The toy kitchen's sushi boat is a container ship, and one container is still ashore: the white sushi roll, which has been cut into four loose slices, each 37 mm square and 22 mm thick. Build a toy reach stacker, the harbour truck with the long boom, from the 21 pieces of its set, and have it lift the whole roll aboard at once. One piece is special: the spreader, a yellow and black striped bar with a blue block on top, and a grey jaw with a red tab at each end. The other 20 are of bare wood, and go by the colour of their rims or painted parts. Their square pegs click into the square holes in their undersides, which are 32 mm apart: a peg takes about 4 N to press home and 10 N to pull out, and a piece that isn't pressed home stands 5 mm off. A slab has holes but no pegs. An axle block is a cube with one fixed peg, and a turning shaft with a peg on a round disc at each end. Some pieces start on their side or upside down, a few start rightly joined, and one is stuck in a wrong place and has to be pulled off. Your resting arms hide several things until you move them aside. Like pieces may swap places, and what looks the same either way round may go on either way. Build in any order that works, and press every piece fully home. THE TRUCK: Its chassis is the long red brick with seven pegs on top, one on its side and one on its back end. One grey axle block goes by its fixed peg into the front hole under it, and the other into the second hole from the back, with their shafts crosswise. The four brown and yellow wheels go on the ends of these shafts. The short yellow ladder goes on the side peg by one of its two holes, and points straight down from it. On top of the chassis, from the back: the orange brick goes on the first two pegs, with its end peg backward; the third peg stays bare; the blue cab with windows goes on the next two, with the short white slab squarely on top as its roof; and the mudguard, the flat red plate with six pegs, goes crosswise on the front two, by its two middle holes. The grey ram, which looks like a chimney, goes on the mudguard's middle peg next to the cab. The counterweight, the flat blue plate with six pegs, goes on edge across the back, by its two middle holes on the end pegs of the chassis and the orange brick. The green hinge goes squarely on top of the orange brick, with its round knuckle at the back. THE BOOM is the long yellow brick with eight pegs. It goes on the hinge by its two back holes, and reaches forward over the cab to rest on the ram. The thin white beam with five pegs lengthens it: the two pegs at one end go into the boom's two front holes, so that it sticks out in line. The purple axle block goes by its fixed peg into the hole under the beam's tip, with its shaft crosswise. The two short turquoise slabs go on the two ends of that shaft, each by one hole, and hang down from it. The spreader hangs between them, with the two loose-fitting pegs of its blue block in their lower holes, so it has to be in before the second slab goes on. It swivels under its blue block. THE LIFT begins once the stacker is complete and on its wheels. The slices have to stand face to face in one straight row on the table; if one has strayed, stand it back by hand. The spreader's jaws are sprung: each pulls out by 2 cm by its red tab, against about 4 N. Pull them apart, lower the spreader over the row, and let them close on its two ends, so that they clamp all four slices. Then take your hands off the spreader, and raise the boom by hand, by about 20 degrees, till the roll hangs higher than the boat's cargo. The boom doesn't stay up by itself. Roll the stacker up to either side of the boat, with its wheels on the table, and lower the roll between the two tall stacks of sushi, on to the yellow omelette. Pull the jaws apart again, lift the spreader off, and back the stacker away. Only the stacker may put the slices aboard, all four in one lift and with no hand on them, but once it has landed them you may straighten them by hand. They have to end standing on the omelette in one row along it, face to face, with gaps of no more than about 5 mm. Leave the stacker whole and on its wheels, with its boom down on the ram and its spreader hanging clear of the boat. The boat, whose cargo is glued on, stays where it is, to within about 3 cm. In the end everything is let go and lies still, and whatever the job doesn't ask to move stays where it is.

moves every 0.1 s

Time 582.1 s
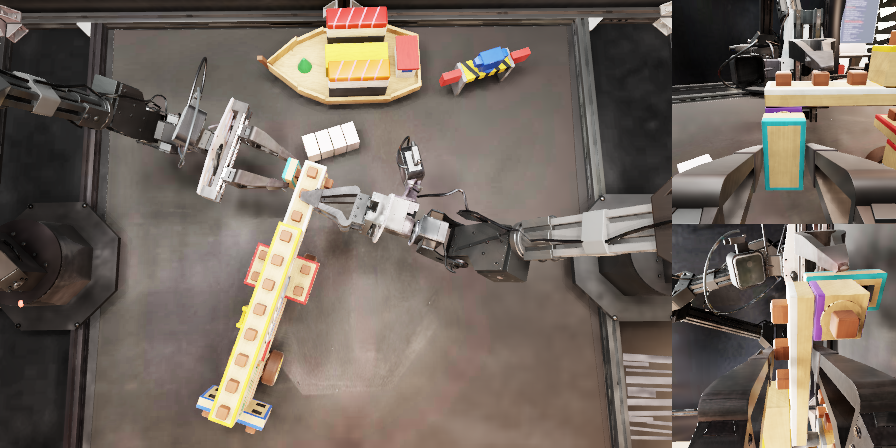C582 R492645278405500532500600500026 L488655288595499468532499595030

hold
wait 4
L502500499
L503500499501500501490
L504500499
